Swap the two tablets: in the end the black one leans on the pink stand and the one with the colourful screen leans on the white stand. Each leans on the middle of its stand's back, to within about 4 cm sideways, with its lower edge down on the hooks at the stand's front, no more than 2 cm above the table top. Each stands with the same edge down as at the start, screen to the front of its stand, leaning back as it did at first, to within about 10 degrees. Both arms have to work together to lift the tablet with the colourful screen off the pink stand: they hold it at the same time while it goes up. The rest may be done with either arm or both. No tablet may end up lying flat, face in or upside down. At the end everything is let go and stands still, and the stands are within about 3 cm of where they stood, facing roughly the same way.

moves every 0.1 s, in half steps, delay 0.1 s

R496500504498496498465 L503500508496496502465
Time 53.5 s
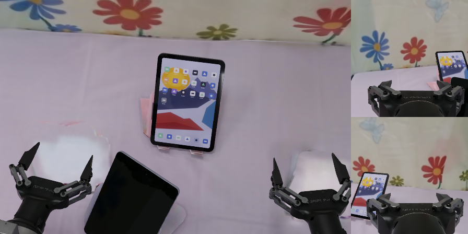C565 R555707330491524597600502509102e571688166 L451714333526529592596500473102e407684177

R493502511498494496465 L506498515493494505465
R488500521497490494474 L516490530489490507475
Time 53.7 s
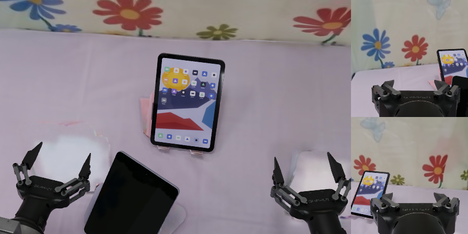C565 R554707330490525596599501510084e572688167 L451715334524532592597501475083e408686179

R483504526493484493492 L519488542485484510493e513556575
R482504532493480489500 L528482551483484512500e520568604
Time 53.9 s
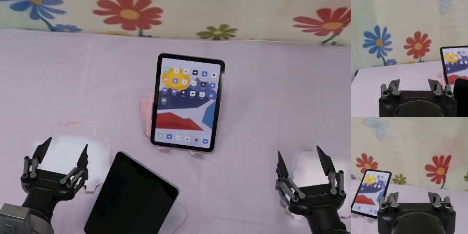C565 R553708332486527595599499514068e575689170 L452715337517538591598503480067e411691184

R480504537493480489500 L532484553480486516500
R478504537493478489500 L535484554480486520500
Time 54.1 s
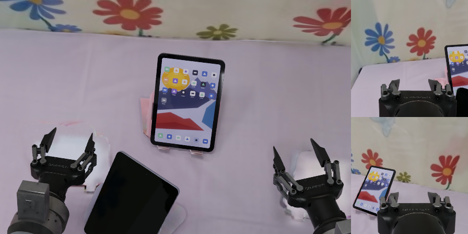C565 R550708336480531593598496522067e580691176 L455714342510545589599505486067e409696196

R478502537493478489500e571504572 L528496553473488531500e338442835
R479504541491476489500e576498582 L529506557469492542500e403424844
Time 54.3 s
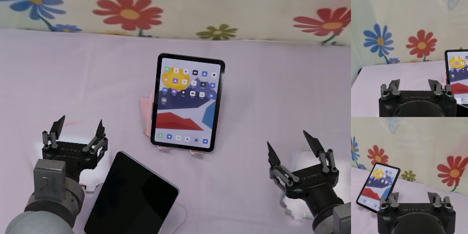C565 R548709339474534590595493530067e586692183 L460712347507549587599506489067e397696217

R475506541491474489500 L520508564468494552500e464406828
R475506547490470487500 L519504574468502556500e491380787
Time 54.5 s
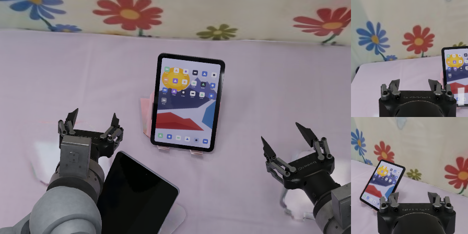C565 R545710343467539586592491539067e593692191 L465713351501558582598514489067e391691244

R473508547488466487500 L524498586476518549500e507360737
R490502533495482493500 L509492561489512529500e504408624
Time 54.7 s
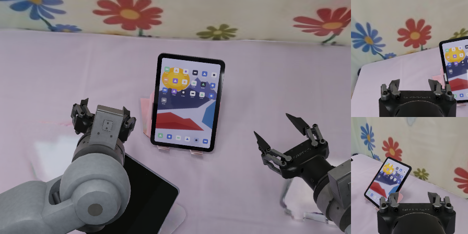C565 R541711347459544580586489550067e599691200 L469714358494566575594528482067e390681269

R502500516e527484525 L493494527499502510500
R498504500e517488506 L496508498
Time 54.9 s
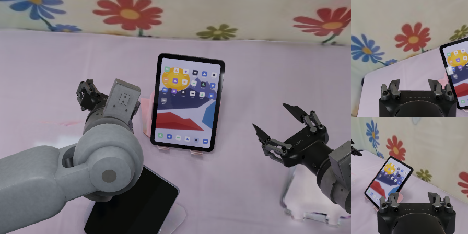C565 R540711350456546578584488554067e603690206 L469713363491567574591535479067e390672281

Le501508494
Le501508494
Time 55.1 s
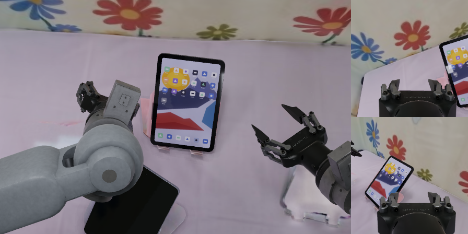C565 R540711349456546578584488554067e604689207 L469714363491567573591535479067e390672281

hold
hold
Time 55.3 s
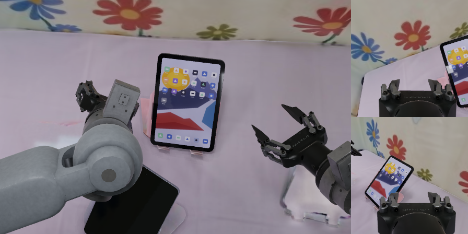C565 R540711349456546577583488554067e604689207 L469714363491568573591535479067e390672281

hold
R496500504498496498500 L507500505496506502500
R493502509496492498500 L513502511495512505500
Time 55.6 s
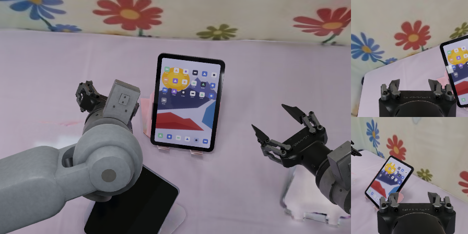C565 R540711350456546577583488554067e605689207 L469714363492568573591535477067e390671282

R490502517496486496500 L519500524491520509500
R487506524493482495500e540472564 L528506529483526512500e493366579
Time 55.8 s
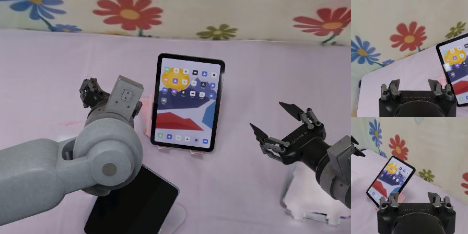C565 R539711351453547575581489558067e606688211 L472714364495570571589536471067e390665286

R487506530491478493500e543464579 L529498541485532512500e499334581
R486506532491474491500 L529500545485538510500
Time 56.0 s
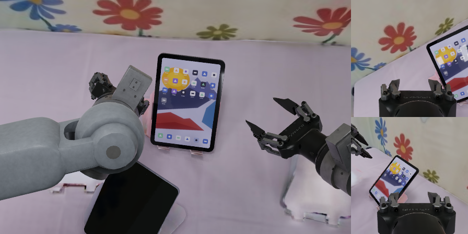C565 R537712353448550570576489564067e610685217 L476715366501575566583536458067e389651294

R486504536491474493500 L525502539485540506500
R488506538491476495500 L525498539484540502500e519362528
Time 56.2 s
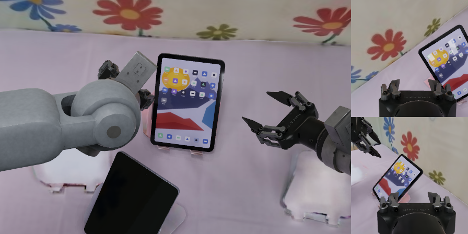C565 R534713355443554562569490572067e612682226 L480716370509579561575534444067e390634300

R490504537491478495500 L524496533486540500500e520390516
R488504536491478495500e508466584 L522494536488538497500
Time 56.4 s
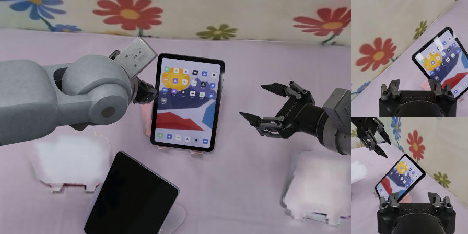C565 R533713358439557555562491578067e613680234 L484715372519582553565530430067e392622302

R486502536492476497500e504464584 L519496528486538498500
R492504535490476497500 L517494526486540498500
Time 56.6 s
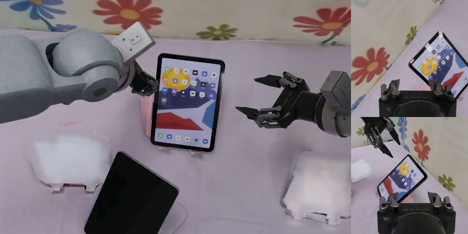C565 R531713361434559547554493584067e613677243 L487715374528585545554525420067e393616303

R492504537490478497500 L515492524486540502500e548436519
R490502537492478497500 L511492525485538506500e569432526
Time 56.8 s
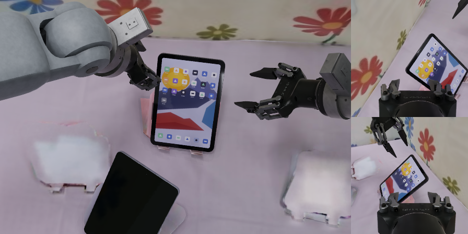C565 R529714364431561539546496588067e612674251 L490714375535587535540520411067e396611304

R490502537492480499500 L505490526483538510500
R490502535490480499500 L501492526481536510500
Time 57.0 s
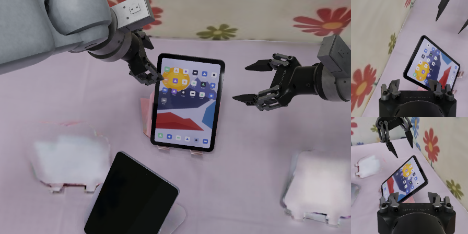C565 R528714367428562531539498592067e610672259 L492714376538590523525514404067e404605307

R492502535490478499500 L501490526481534510500
R492500537492478499500 L501488526481534510500
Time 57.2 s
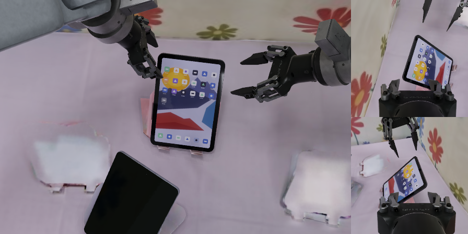C565 R526714370426563523531502595067e606670267 L492713377537592510511506401067e412603310

R496502535492482499500 L497490525483530510500
R495502529492484499500e461454567 L495492525485526508500
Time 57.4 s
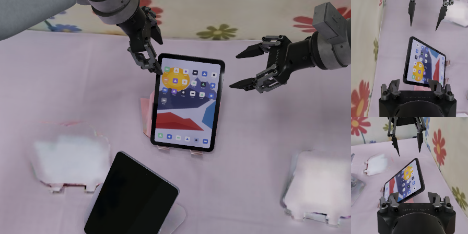C565 R525713373424564515522504597067e601666275 L493711378534594498497499400067e421604313

R499502522494490499500e474458549 L494494519489516505500
R504502516496494496500 L494496519494510503500
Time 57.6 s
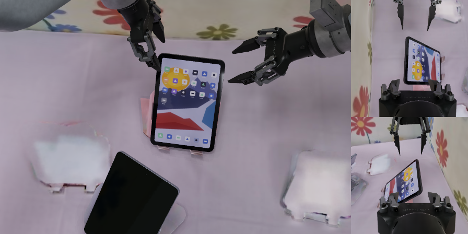C565 R524713375424564509517507598067e598662281 L493711379531594489488493401067e429606315

R503502506 L495498511
L499500506
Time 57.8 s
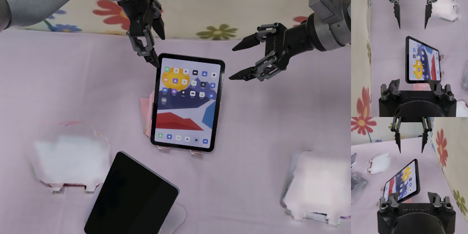C565 R525713376424565507515508599067e596660284 L492710380530594487485491402067e433608315

hold
hold
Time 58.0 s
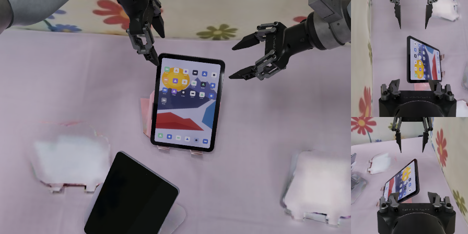C565 R525713377424565507515508599067e596660284 L492710381530594487485491402067e433609316

L500504498
L500504498
hold
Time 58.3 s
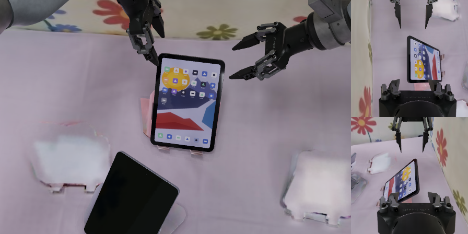C565 R525713376424565507515508599067e596660284 L492710381530594487485491402067e433609316

hold
hold
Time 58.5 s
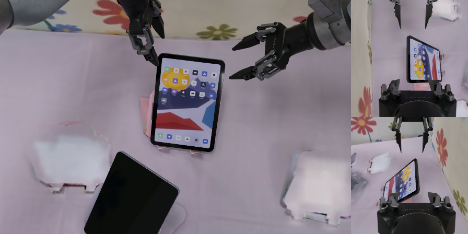C565 R525713376424565506515508599067e596660285 L492710381530594487484491402067e433609316

R492510501 L504514498
R482520502498500502500 L508526497498498502500
R460540503 L515552494
